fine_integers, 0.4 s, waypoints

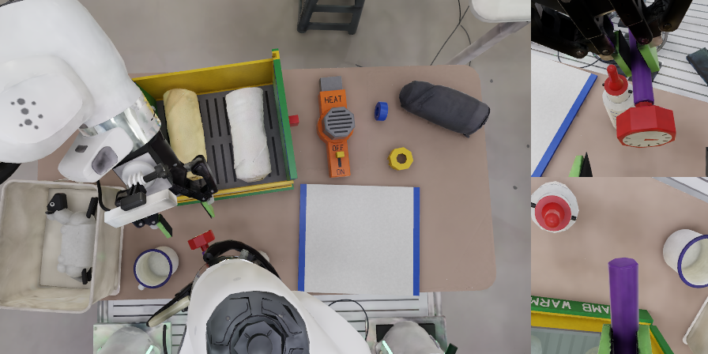R 319 84 300, -11 23 -97, -40 88 26, 17. L 407 124 318, -71 -31 -63, -41 91 1, 72. Camera 451 -5 845, 6 1 -100, -2 -100 -1
31884,8389,29972,6455,-29923,-3914,1695,40745,12441,31839,4719,-22106,2151,7225

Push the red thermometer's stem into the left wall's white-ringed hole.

31899,8396,29961,6459,-29917,-3911,16,37674,11170,29388,4828,-22027,2190,7272
